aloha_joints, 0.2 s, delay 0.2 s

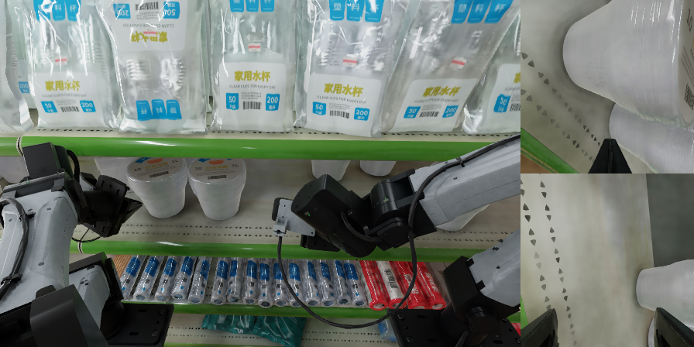R joints 78 73 33 -13 49 -29, 182 -61 109, 82 23 -53, 56 -13 82, 62. L joints 31 27 22 -44 37 -43, 199 312 114, 76 -24 -60, 50 -37 78, 0. Camera -251 32 512, 82 2 -57, 2 -100 0
[0.547, 0.471, 0.379, -0.763, 0.651, -0.758, 0.00, 1.361, 1.275, 0.581, -0.232, 0.850, -0.501, 0.63]

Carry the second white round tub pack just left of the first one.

[0.849, 0.709, 0.406, -0.689, 0.890, -0.428, 0.00, 1.451, 1.561, 0.781, -0.176, 0.982, -0.396, 0.64]
